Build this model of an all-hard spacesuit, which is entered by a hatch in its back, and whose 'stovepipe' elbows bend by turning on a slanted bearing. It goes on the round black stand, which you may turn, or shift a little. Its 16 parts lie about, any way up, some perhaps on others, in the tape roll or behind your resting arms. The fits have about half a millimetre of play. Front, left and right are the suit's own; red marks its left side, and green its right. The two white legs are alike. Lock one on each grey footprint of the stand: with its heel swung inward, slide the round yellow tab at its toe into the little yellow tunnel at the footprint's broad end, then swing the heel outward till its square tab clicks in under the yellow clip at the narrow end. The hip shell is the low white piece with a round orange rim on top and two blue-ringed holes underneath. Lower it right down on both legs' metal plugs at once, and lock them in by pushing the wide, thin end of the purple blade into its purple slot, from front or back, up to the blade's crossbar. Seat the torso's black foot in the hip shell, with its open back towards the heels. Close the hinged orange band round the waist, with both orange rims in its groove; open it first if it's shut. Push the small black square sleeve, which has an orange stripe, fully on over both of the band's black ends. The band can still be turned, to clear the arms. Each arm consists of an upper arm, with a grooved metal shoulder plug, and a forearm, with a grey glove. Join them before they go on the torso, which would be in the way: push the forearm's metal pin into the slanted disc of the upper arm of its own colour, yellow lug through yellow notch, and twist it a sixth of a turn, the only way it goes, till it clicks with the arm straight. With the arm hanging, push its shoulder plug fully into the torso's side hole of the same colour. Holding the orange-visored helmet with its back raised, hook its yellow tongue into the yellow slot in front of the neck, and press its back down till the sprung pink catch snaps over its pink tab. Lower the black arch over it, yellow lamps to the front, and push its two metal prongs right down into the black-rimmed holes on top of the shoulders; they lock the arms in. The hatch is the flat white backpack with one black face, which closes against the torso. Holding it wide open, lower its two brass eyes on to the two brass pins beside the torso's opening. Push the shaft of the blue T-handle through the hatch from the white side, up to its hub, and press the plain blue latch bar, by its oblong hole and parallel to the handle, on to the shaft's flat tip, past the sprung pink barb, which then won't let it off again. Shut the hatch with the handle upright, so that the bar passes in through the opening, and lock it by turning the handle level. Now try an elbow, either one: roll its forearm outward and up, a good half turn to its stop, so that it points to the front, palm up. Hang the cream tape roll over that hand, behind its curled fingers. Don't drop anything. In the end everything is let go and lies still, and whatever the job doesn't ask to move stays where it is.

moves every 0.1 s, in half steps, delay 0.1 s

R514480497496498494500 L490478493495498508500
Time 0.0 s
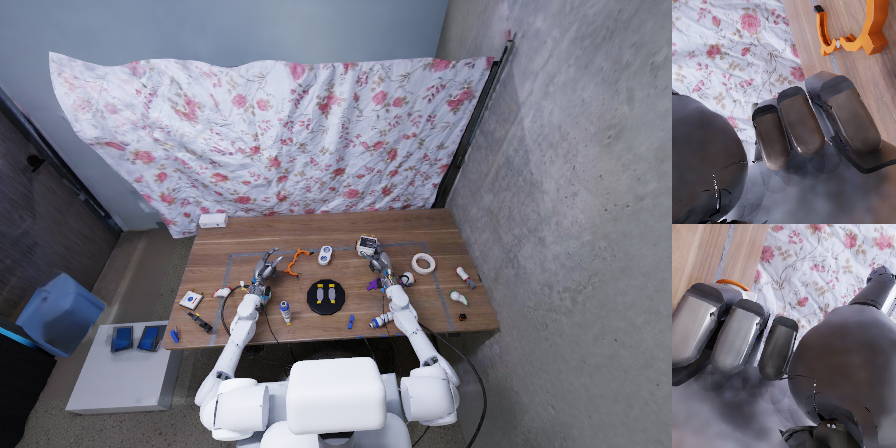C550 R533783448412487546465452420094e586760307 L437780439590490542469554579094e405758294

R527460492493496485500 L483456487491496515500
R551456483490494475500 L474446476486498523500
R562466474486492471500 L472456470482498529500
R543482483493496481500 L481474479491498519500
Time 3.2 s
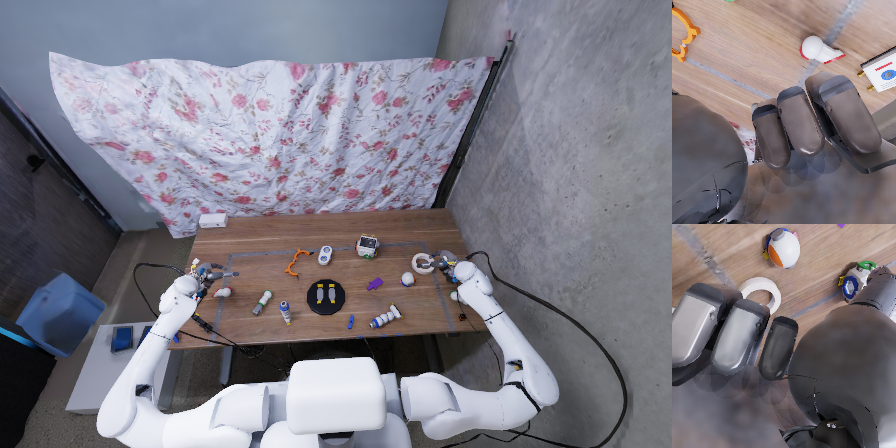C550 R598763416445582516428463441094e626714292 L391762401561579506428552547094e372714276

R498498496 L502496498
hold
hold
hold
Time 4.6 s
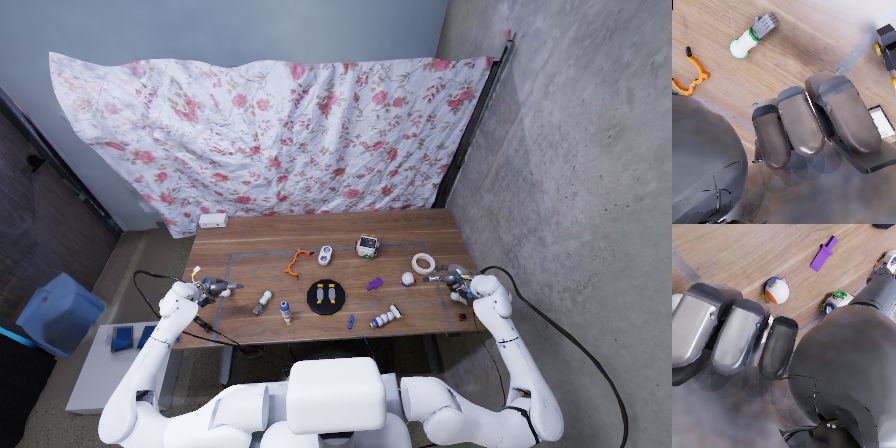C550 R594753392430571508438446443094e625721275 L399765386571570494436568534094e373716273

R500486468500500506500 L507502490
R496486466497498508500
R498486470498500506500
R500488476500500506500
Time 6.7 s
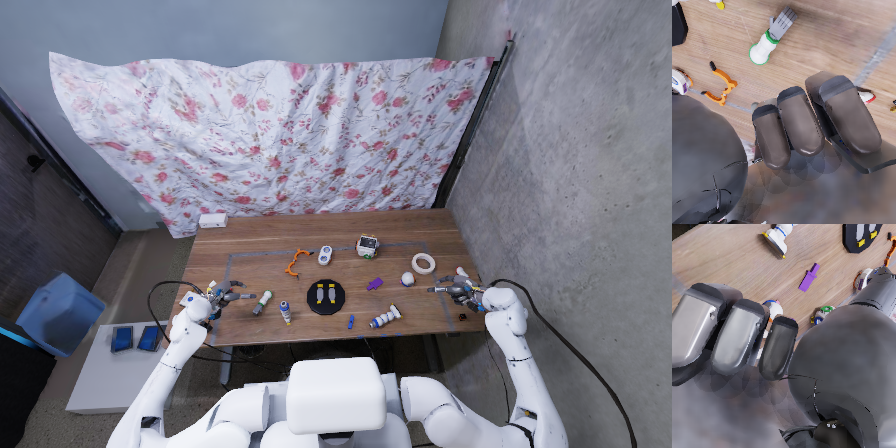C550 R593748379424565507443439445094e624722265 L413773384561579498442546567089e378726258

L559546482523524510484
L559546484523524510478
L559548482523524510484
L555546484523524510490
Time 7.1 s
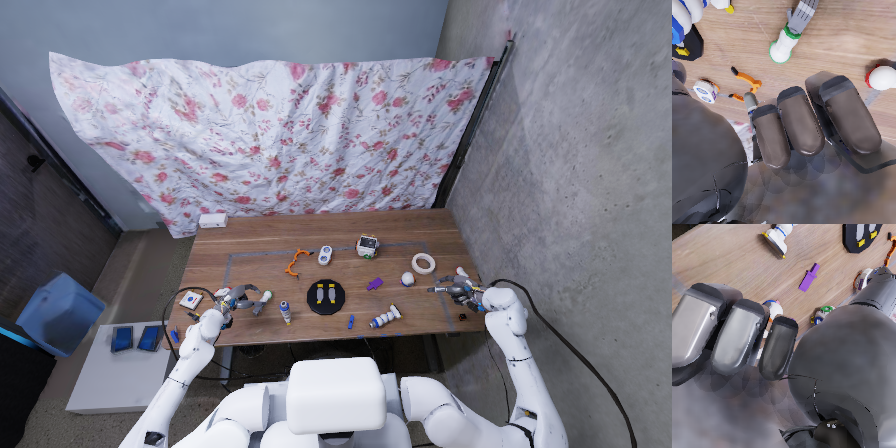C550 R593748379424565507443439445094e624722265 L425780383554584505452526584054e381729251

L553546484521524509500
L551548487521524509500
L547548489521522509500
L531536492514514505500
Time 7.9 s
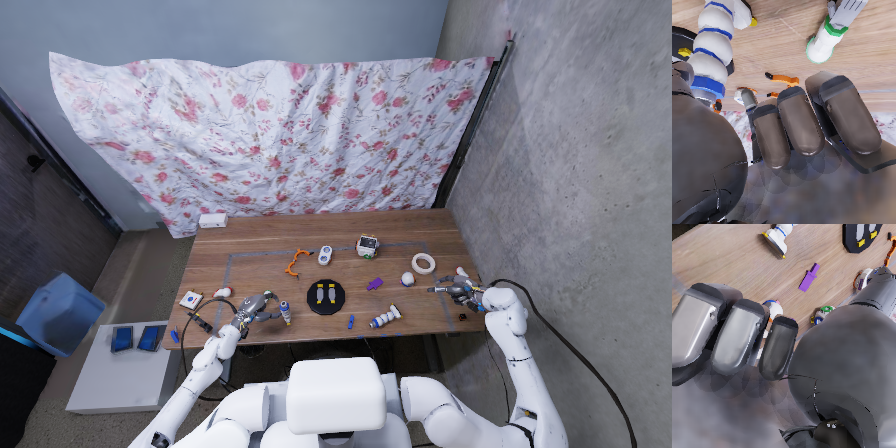C550 R593748379424565507443439445094e624722265 L439793380548587513469503595050e382732251

L508518503
L506516502502502502500
L506516502
L506516502504502500500
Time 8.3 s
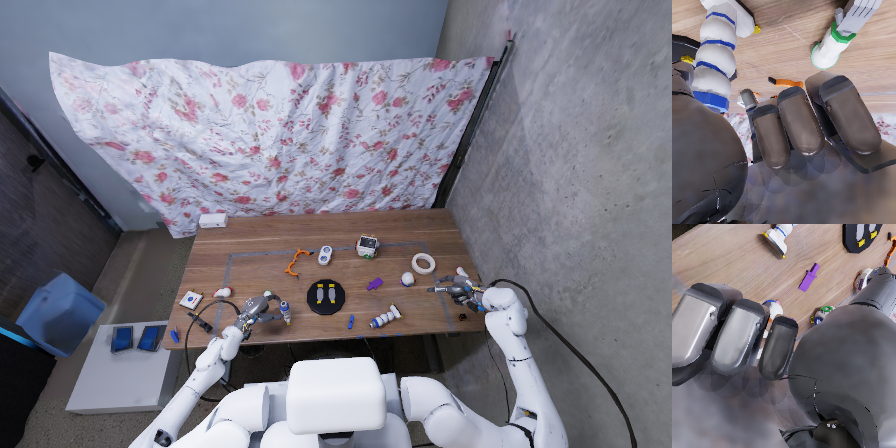C550 R593748379424565507443439445094e624722265 L440796380547587513471502596050e383733253

L506516502
L504512502
L502506502
hold
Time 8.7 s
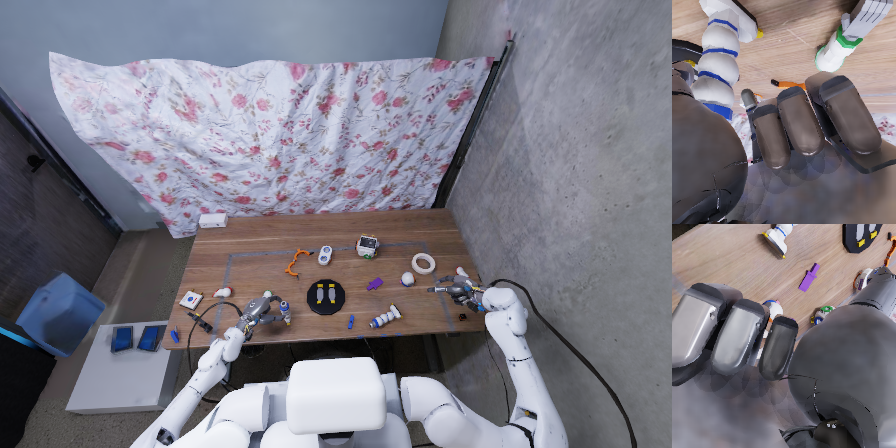C550 R593748379424565507443439445094e624722265 L441798381548587514472500596050e383734254

hold
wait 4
L504516502500504502500
L508526505498506502500
L510524505
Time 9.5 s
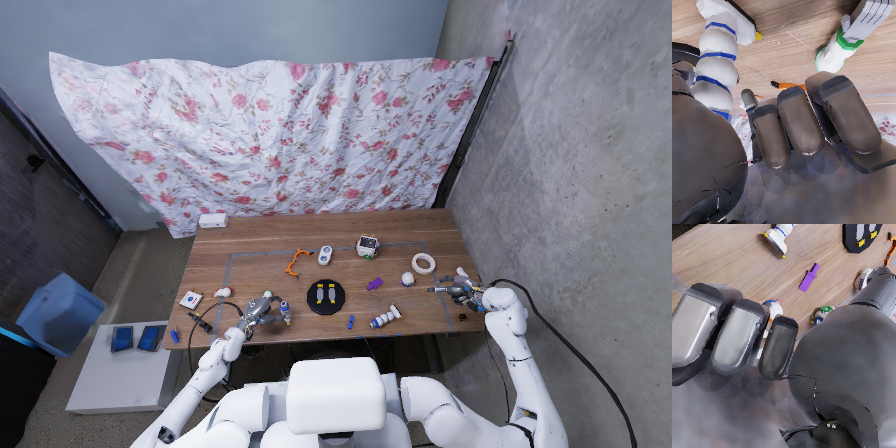C550 R593748379424565507443439445094e624722265 L442801381547587513473500596050e383735255

L508520505
L508518503
L508516501
L506512500
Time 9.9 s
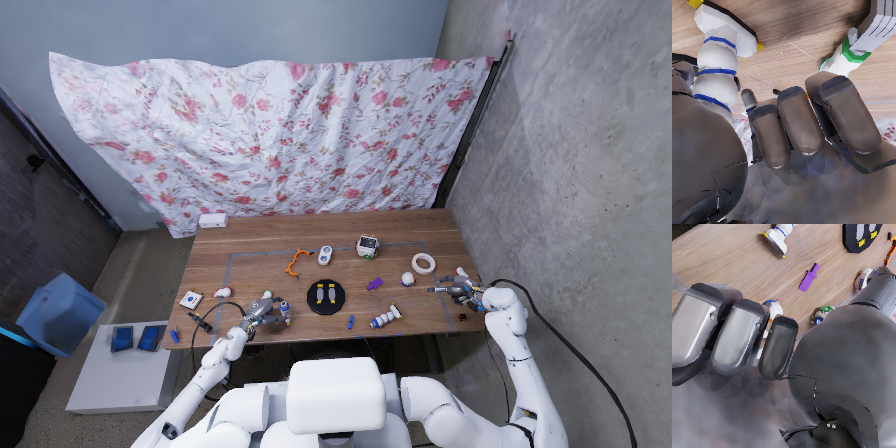C550 R593748379424565507443439445094e624722265 L443805382547588512474501596050e384737257

L506510500
L504510500
L508506501500502500485
L510500503500502500485
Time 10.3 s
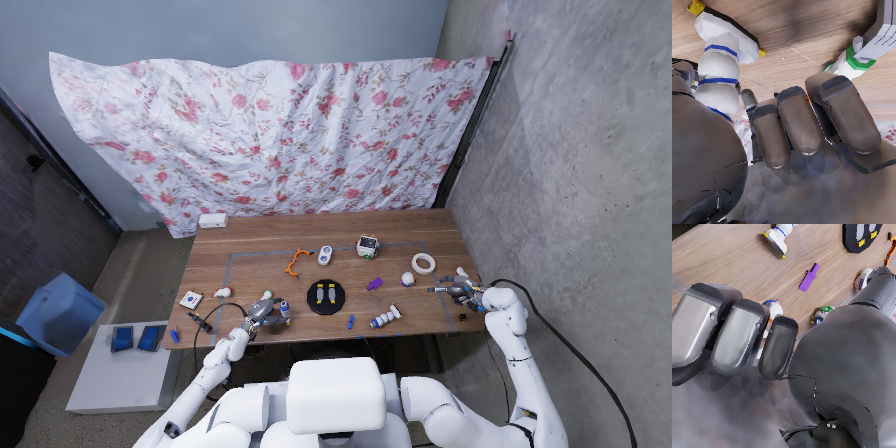C550 R593748379424565507443439445094e624722265 L444806382547588512474501597039e384738258

L508498503500500500486
L504498500500500500491
L504500498500500498472
L504500498500502500473
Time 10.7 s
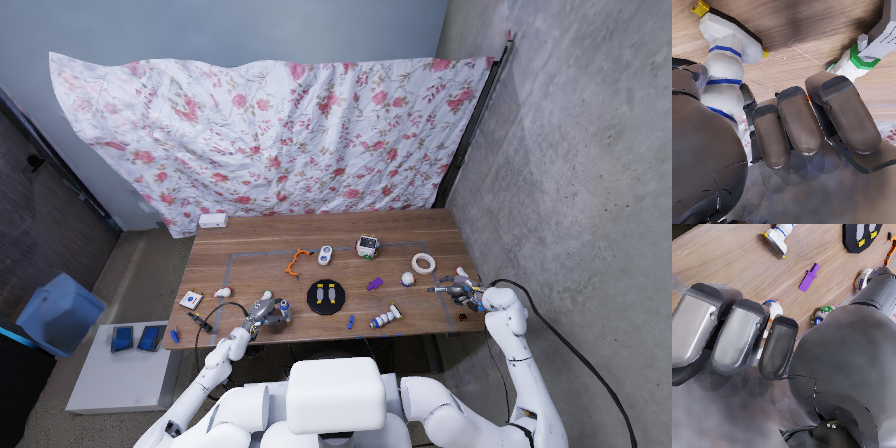C550 R593748379424565507443439445094e624722265 L445806382547587512474501597030e385739258

L502500498500502500473
hold
hold
hold
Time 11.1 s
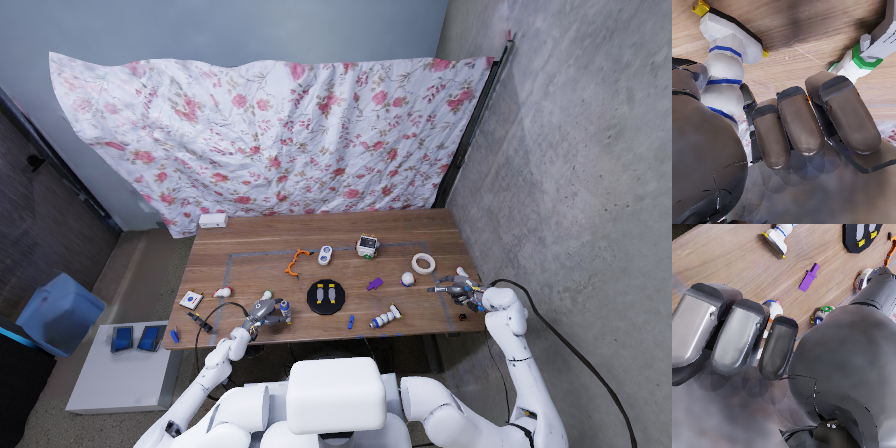C550 R593748379424565507443439445094e624722265 L445806382547587512475501597030e384738258

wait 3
L502474502
L506448504
L527434518504496500490
L546438527504494500490
L566456533502494496490
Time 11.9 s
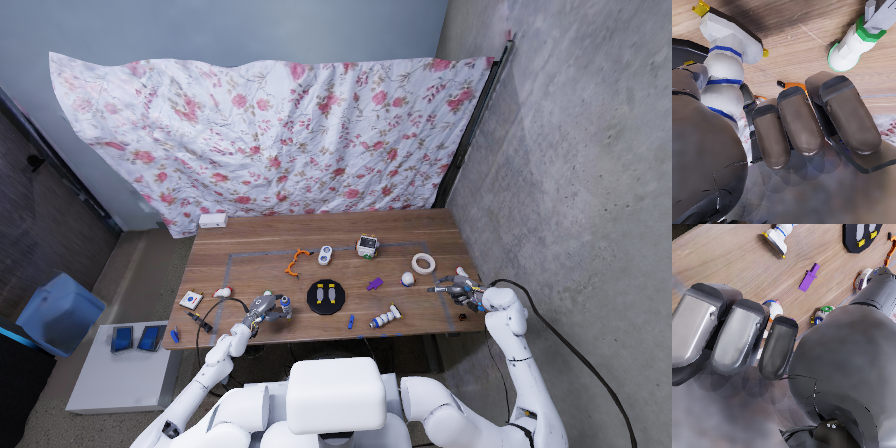C550 R593748379424565507443439445094e624722265 L449797385546588513472501596030e384739259

L572472537504496496490
L568484535504496498490
L568486535502496498490
L572484537502496496490
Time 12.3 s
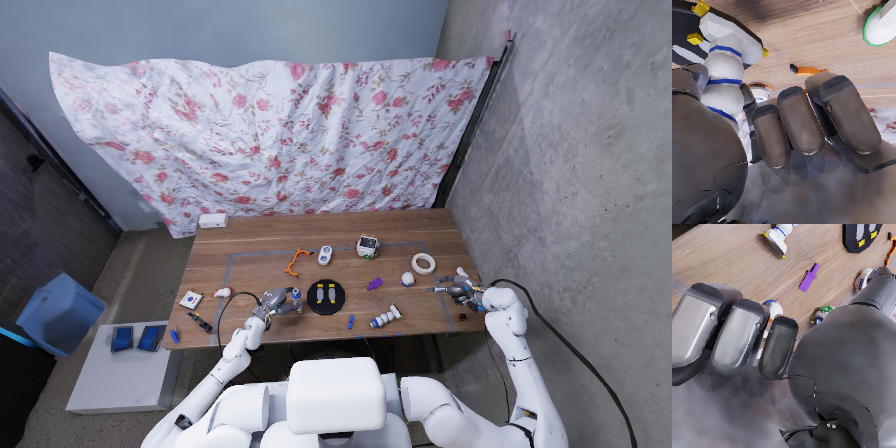C550 R593748379424565507443439445094e624722265 L460795392545588516468500595029e389746265

L570484535502496496490
L570484535502496496490
L574484537504496496490
L568484535504496496490
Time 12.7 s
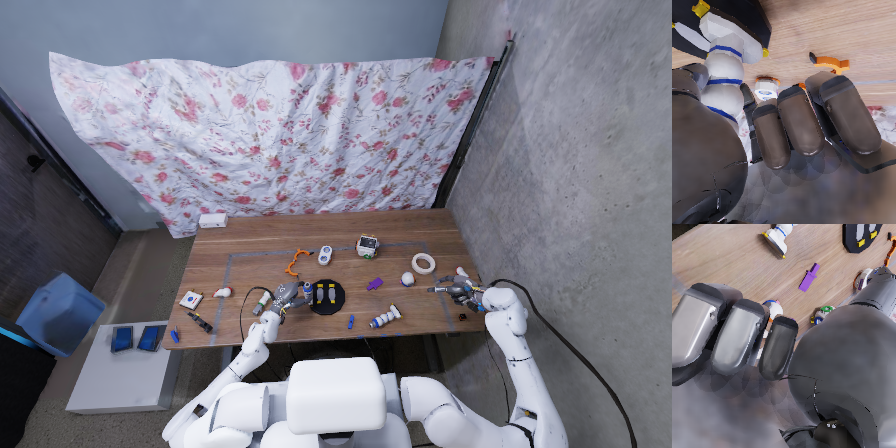C550 R593748379424565507443439445094e624722265 L473793399546587519464498593029e396754273

L558498528500496496490
L545508523500496498490
L537512519
L529508514502498498490
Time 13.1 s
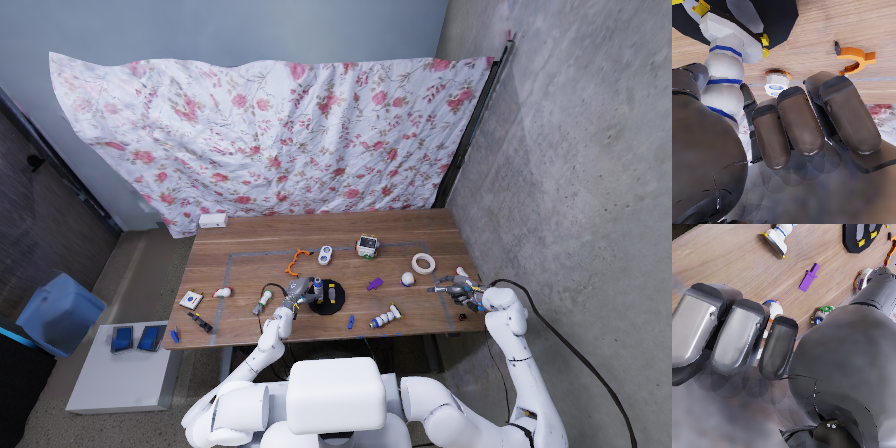C550 R593748379424565507443439445094e624722265 L482794403546586520462499592029e403759278

L517510509
L510512505
L504514504
L506510504
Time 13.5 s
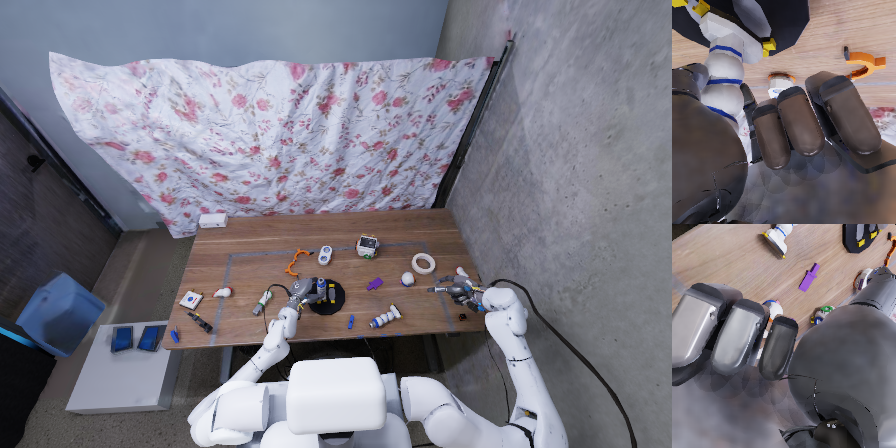C550 R593748379424565507443439445094e624722265 L484797404546586521461498592029e406761280

L506510504
L506510502
L504508502
L504502502
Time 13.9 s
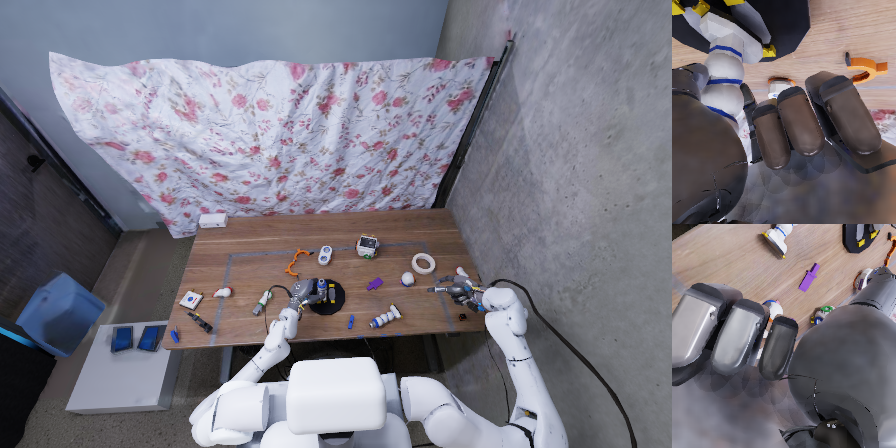C550 R593748379424565507443439445094e624722265 L484800405546586521461498592029e407761280

L504498502
L504494502
L504494502
L504494502
L504494502
L502496500
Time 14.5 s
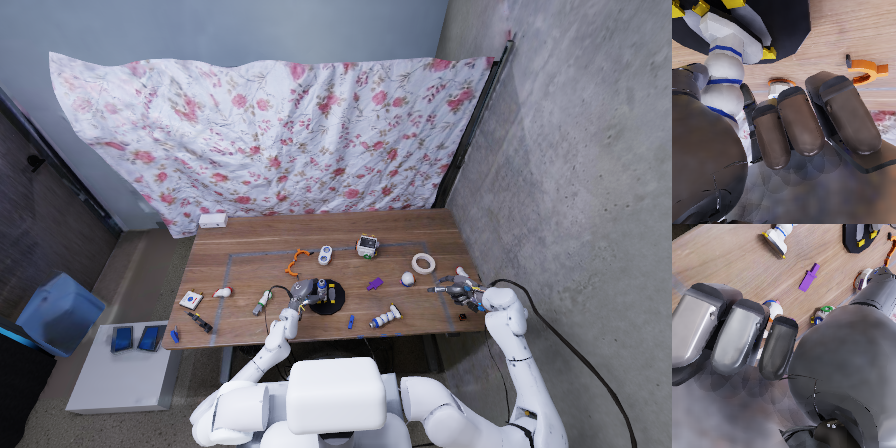C550 R593748379424565507443439445094e624722265 L484800405546586521461498592029e407761280

hold
hold
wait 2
L502504498496500500490
L502508498492500501490
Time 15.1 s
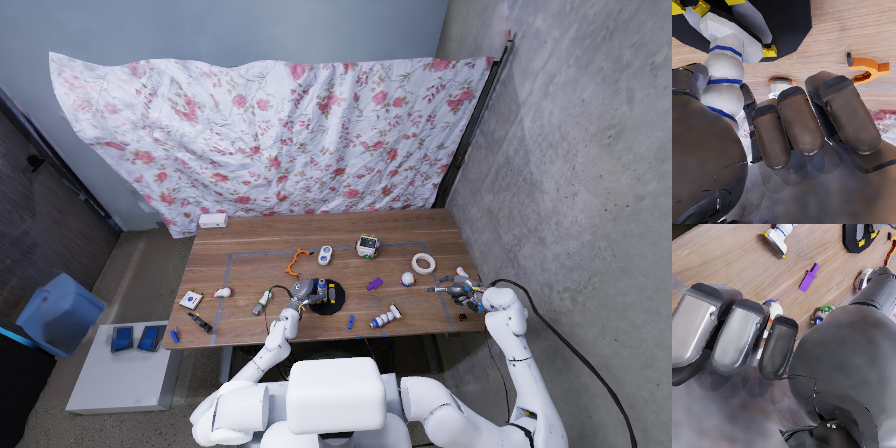C550 R593748379424565507443439445094e624722265 L484800405547586521461499592029e407761280

L502504500
L502496502
hold
hold
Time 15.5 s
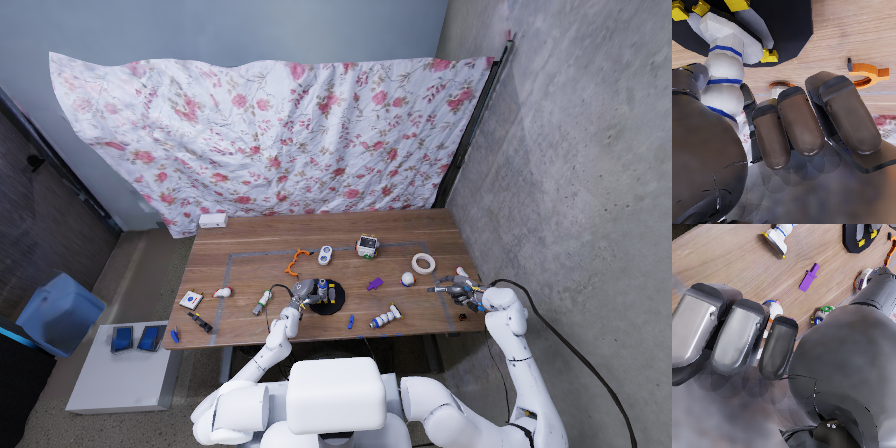C550 R593748379424565507443439445094e624722265 L485801405546587519461501592029e407761281

hold
L498506502
L498510502496500498490
L498512502
L496508504
L496506504
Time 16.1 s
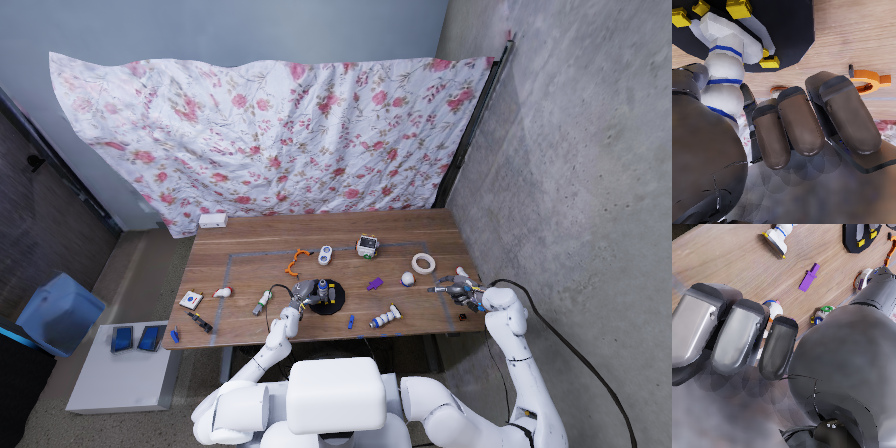C550 R593748379424565507443439445094e624722265 L485802405547587517461503592029e407761281

L494506504500502500490
L494506504
L492506505500502502490
L491504507
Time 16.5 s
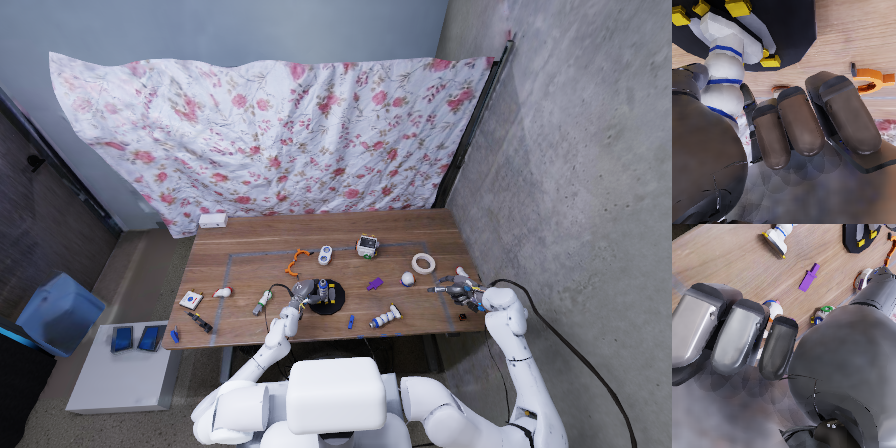C550 R593748379424565507443439445094e624722265 L485802405548586517463503593029e407761282

L489504509500504502490
L489504509502508502490
L487504511504512502490
L481506513506514502490
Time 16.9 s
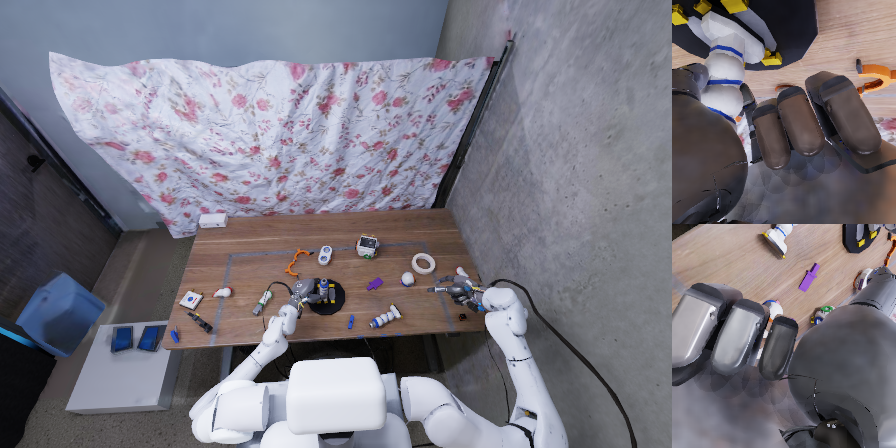C550 R593748379424565507443439445094e624722265 L486802406549586514469502595029e405760284

L477506514506514504490
L479506513502508504490
L500500500500500500490
L500500500500500500490
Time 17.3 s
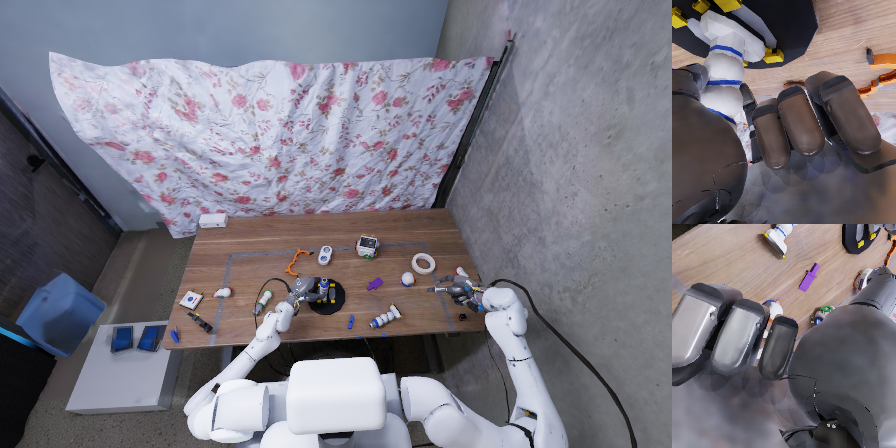C550 R593748379424565507443439445094e624722265 L485802407549586512476500597029e402758286

hold
hold
hold
hold
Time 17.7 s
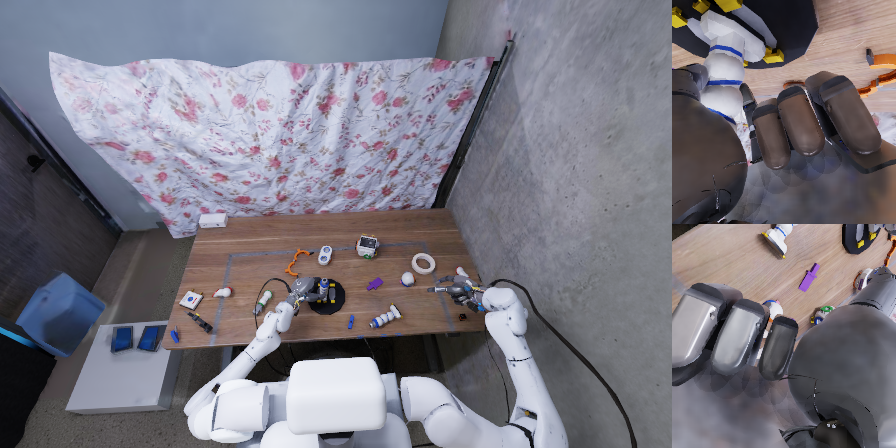C550 R593748379424565507443439445094e624722265 L485802407550586512476500597029e402758285

L496500498502494496490
L494498496503488492490
L494496494503484490490
L494496494505484490490
L496498494502490494490
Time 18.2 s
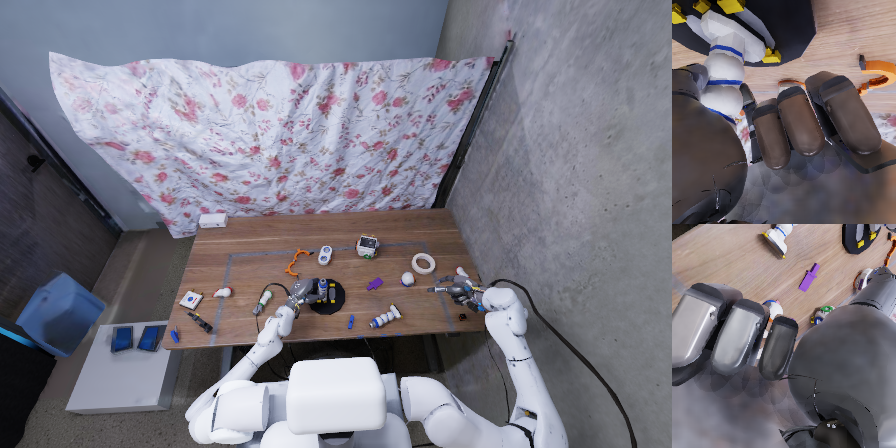C550 R593748379424565507443439445094e624722265 L485802406553583520468498595029e404759281

L498502496
hold
hold
hold
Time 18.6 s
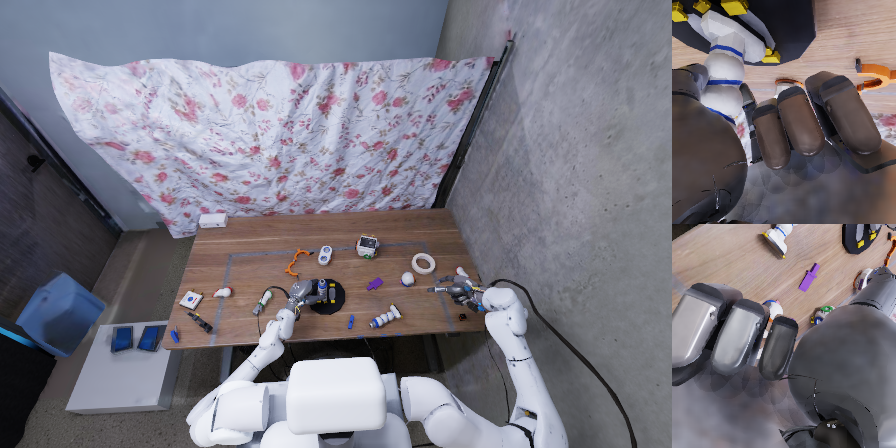C550 R593748379424565507443439445094e624722265 L484802405553582520466499594029e405760280

L500500502498500498490
L500500502494500496490
L498504502
L498504504
L500506504
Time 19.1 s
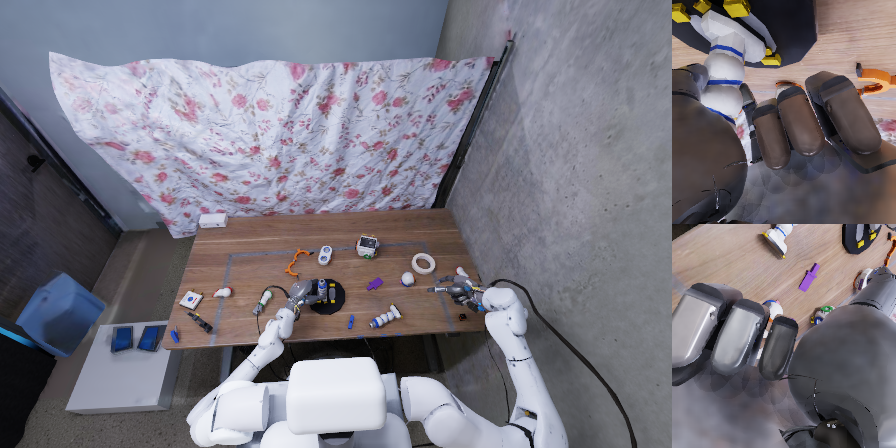C550 R593748379424565507443439445094e624722265 L484802405555582518466502594029e405760280

L500506504
L500506502
L500504502500502500490
L498504504500504500490
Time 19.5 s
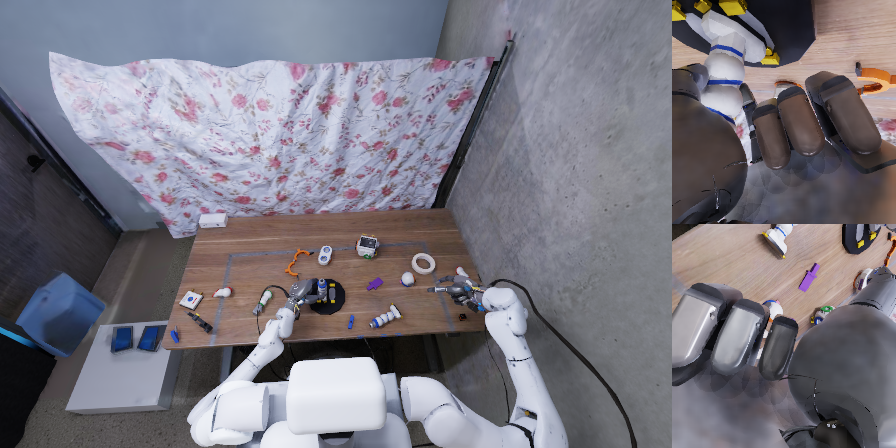C550 R593748379424565507443439445094e624722265 L484803406555582519467501594029e405760281

L498504506500506500490
L493504510502508502490
L491504511504512502490
L487504511504516502490
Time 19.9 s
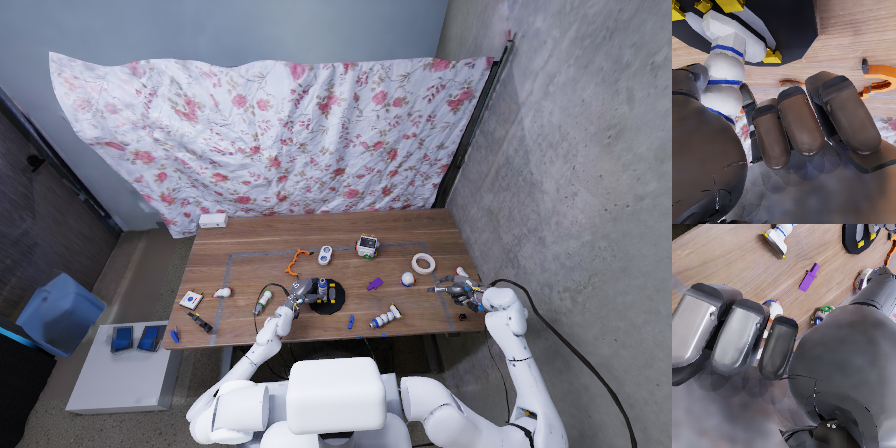C550 R593748379424565507443439445094e624722265 L485803407556581516473500596028e403759283

L485504511504516502490
L485504511502508502490
L487504509
L500500500500500500490
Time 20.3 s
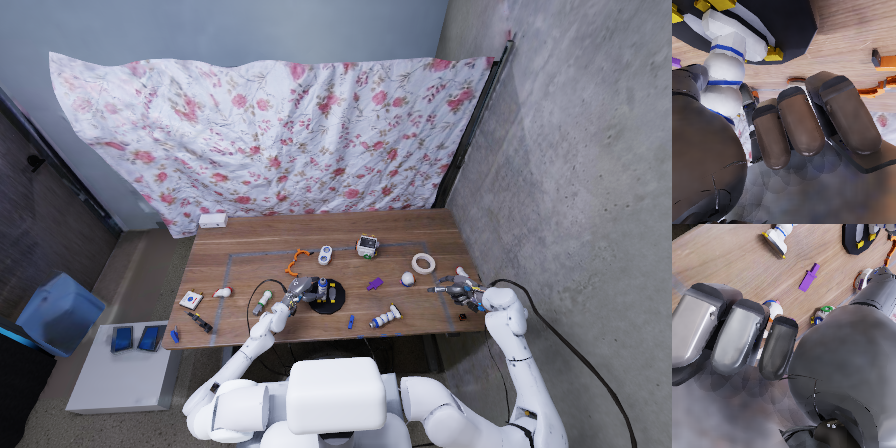C550 R593748379424565507443439445094e624722265 L484803408557581513480498598028e401757286

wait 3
L498502502
L496502504502502498490
L494502506
L491504507502502498490
L489504507502504498490
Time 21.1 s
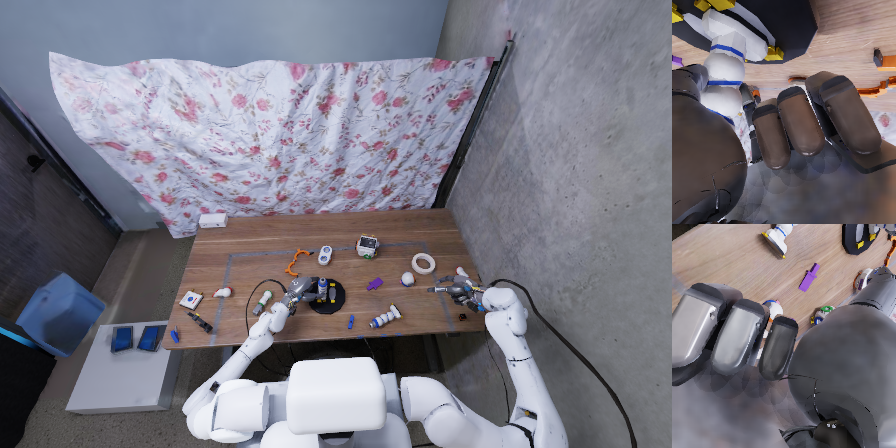C550 R593748379424565507443439445094e624722265 L484803408559579513482498598028e401757287

L487504509502506498490
L485504509502510500490
L483504507500512502490
L481504507500514502490
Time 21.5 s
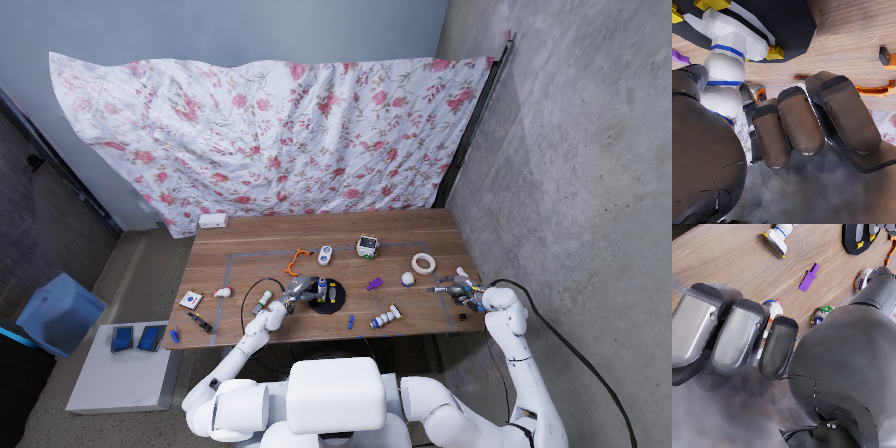C550 R593748379424565507443439445094e624722265 L483803408562578509490497599028e400755290

L481504507500516502490
L485504507500508502490
L489504507
L490504505
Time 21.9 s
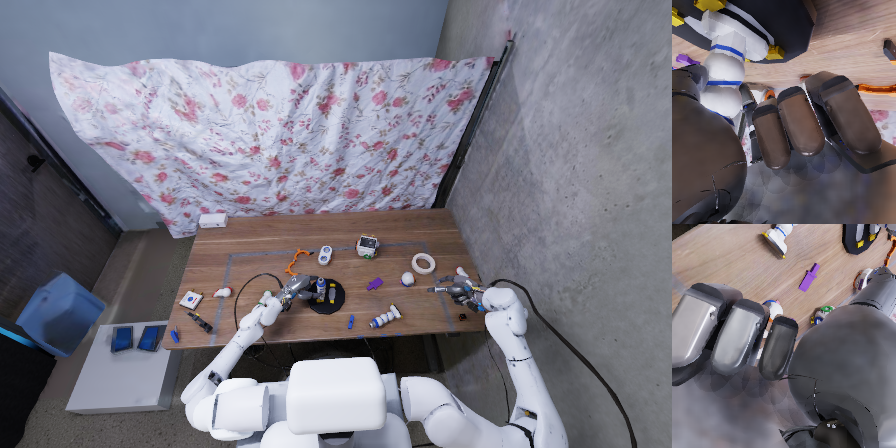C550 R593748379424565507443439445094e624722265 L482803408562578504497497600028e399754293

L490504505
L490504505
L490504505
L492504505
L492504505
L493504508502496500490
L497504508502492500490
L497504508500492498490
L497504508500494498490
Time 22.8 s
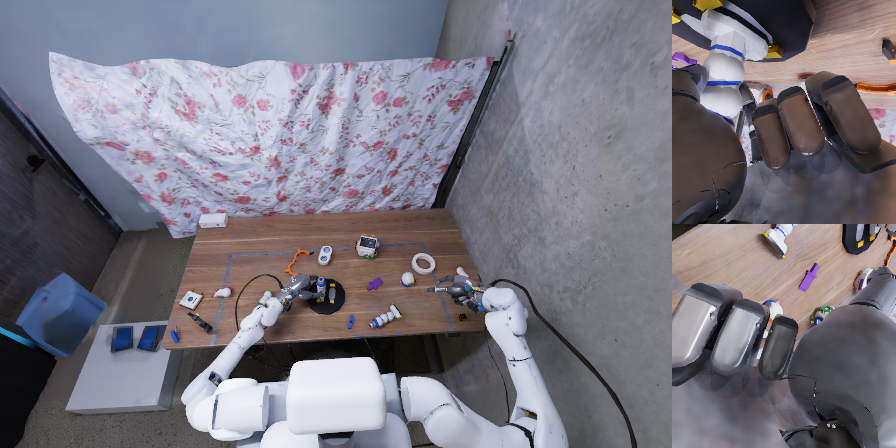C550 R593748379424565507443439445094e624722265 L483803409562578507494496600028e399754293

L494506506500504500490
L490506503500512500490
L488504505500516502490
L488504505500516502490
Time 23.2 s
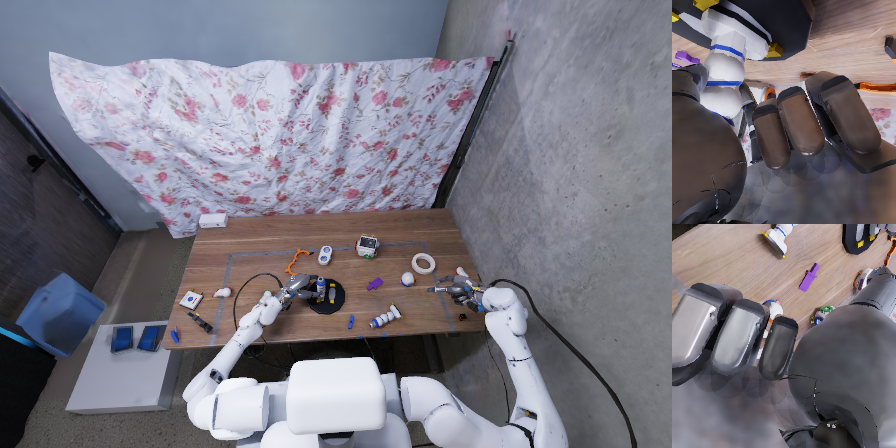C550 R593748379424565507443439445094e624722265 L482803409564577502502496600028e400754296

L490504503500508502490
L494504504
L494504504
L494504504
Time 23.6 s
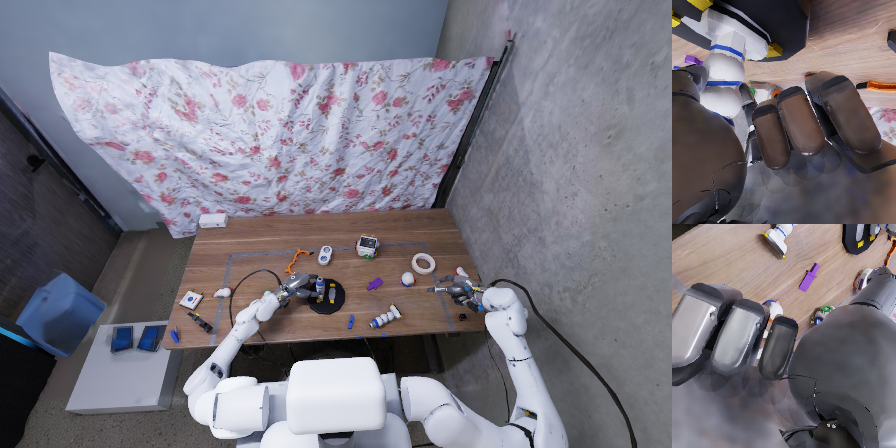C550 R593748379424565507443439445094e624722265 L481803409564577500505496600028e400752300

L494504504
L494504504
L494504504
L494504504
L492504503500504500490
L490504503500510500490
L490506503500514500490
L490504503500514500490
L490504503500514500490
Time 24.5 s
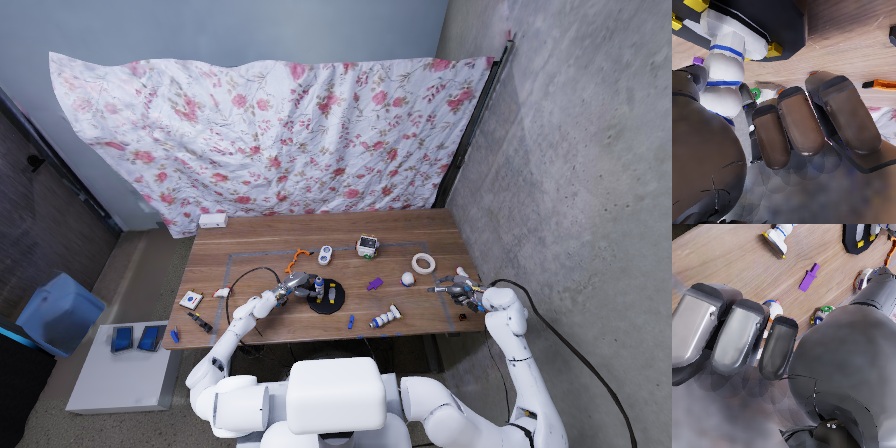C550 R593748379424565507443439445094e624722265 L480803409564576495514495599028e401751305

L490504503502512502490
L494504504500508502490
L496504504
L496504502
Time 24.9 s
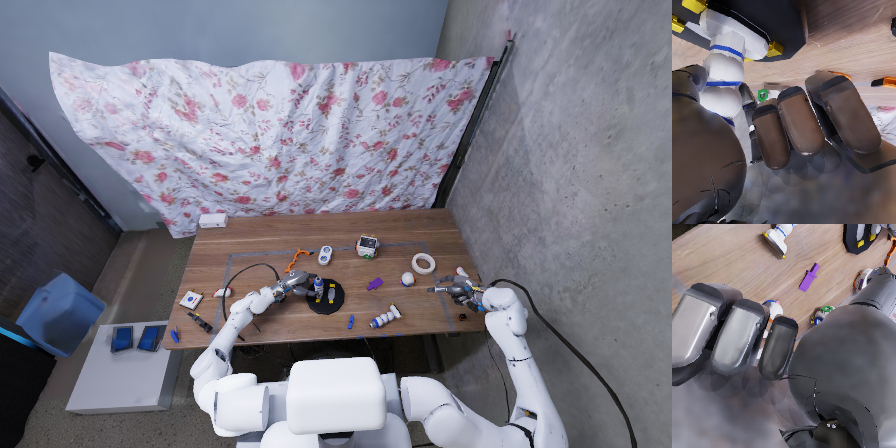C550 R593748379424565507443439445094e624722265 L479803410564577492520494598028e402750310

L496504502
L496504502
L498504502
L498504500
L498504500
L498504502500500500514
L498502502500500500508
L494504502500500500521
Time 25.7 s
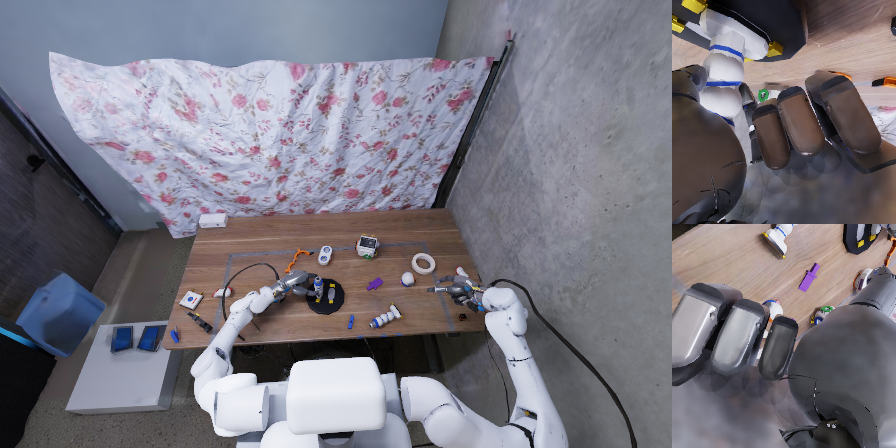C550 R593748379424565507443439445094e624722265 L479803410564577492520494598032e402749311

L494504500500500500516
L496502500500500500507
hold
hold
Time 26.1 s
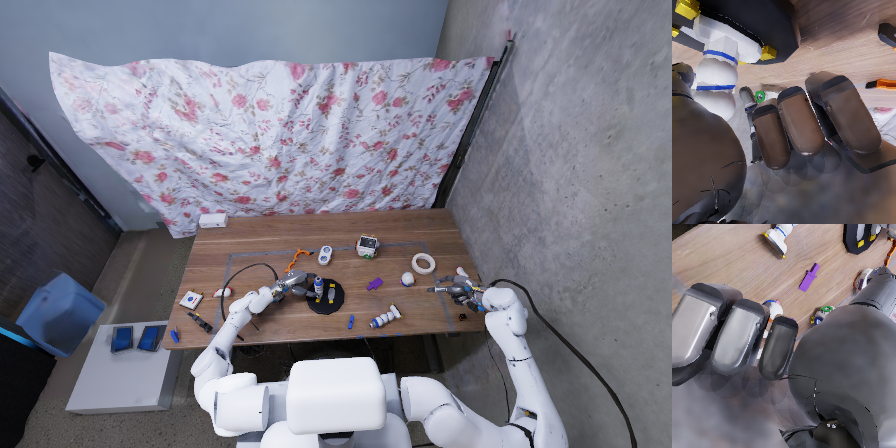C550 R593748379424565507443439445094e624722265 L478804410564577492519494598046e401749311

L502498498
L502498498
hold
R492512505500484506500 L484478501
R483526509501468508500 L466458504498502500500
R483536511501468508500 L451448507496500504500
R481538513502472506500 L451448507494500506500
R483528511502478504500 L462456505494502504500
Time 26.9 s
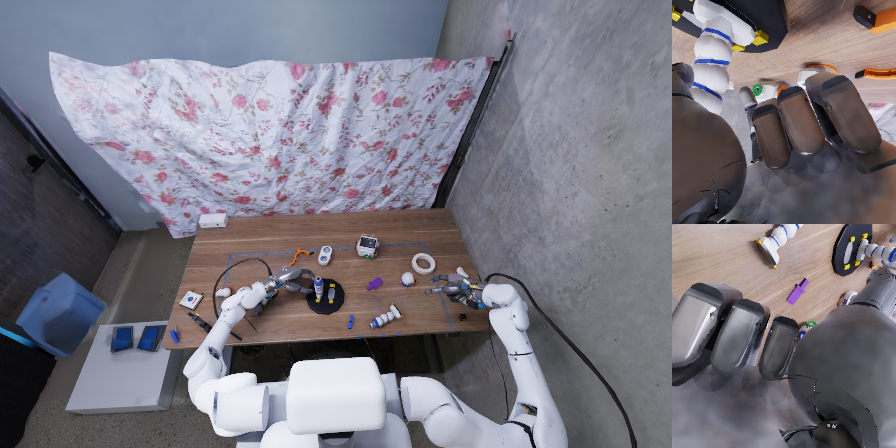C550 R589754381421561491460438432094e624722268 L469794411563577489519498598046e397745310

R481528511506476504500 L458462505485502509500
R477532512510472503500 L449458507477502512500
R481528509506480502500 L459464509485502511500
R485524507508480501500e505490518 L459464509485502511500
